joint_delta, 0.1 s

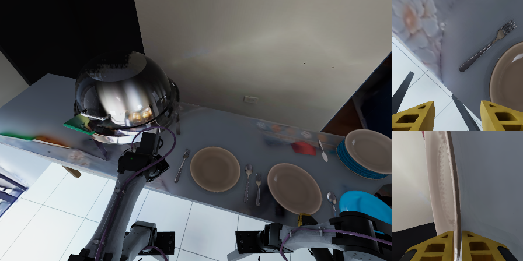R joints -110 112 36 -52 -65 -38, 90 -420 25, 94 -7 -34, -34 6 -94, 3. L joints -9 60 61 -67 0 -46, 225 193 191, 40 -6 -91, 53 -80 29, 36. Camera -115 68 850, 63 -3 -77, -2 -100 3

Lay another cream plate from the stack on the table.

R497509497523496502497 L500500500500500500501
